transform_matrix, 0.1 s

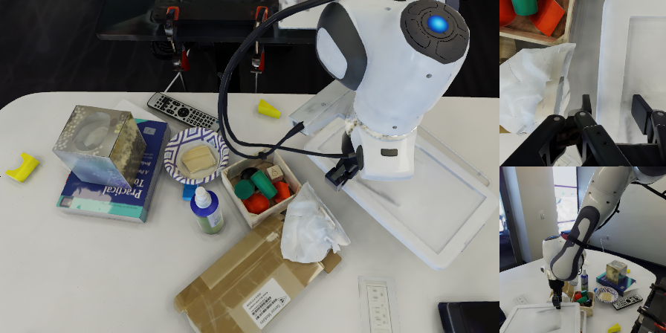R 556 251 130, 0 0 -100, -66 75 0, 45. Camera 810 64 687, -45 0 -89, 1 100 0
matrix: -0.748 -0.664 0.002 0.556 -0.664 0.748 0.000 0.251 -0.001 -0.002 -1.000 0.130; gripper: 0.045

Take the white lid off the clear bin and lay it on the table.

matrix: -0.748 -0.664 0.000 0.556 -0.664 0.748 -0.003 0.249 0.002 -0.002 -1.000 0.131; gripper: 0.040
